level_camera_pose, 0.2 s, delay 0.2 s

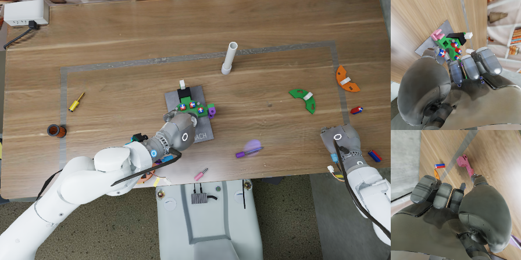R 456 827 92, 53 84 8, 8 5 -100, 23, tips -53 -145 234, -52 -174 233, -27 -142 136, -6 -143 132, 16 -145 128. L -64 743 124, -30 84 45, 84 2 54, 15, tips -45 157 224, -44 179 224, -21 153 128, -1 156 123, 20 157 118. Camera 888, 0 99 16, 100 0 0
R614707273553584508508505400023t500500500i500500500m500500500r500500500l500500500 L484686281470584545584502554015t500500500i500500500m500500500r500500500l500500500

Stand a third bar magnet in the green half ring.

R614707273553584508508505400025 L486683291480589541595507531000
